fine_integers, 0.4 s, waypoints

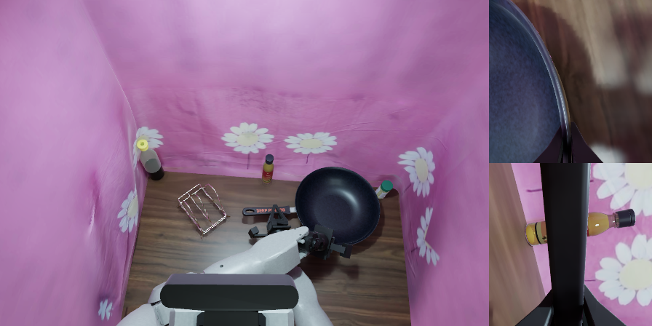R 543 -124 80, 99 10 -4, 6 -19 98, 17. L 422 -315 73, 18 -55 -82, -89 26 -37, 5. Camera 78 -19 1367, 45 1 -89, 2 -100 0
54331,-12355,7959,13363,12231,14009,1736,42213,-31532,7268,15981,-23527,8733,513

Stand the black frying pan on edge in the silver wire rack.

49952,-9439,12740,10177,16445,11191,0,41947,-28519,21226,16536,-17996,11871,0
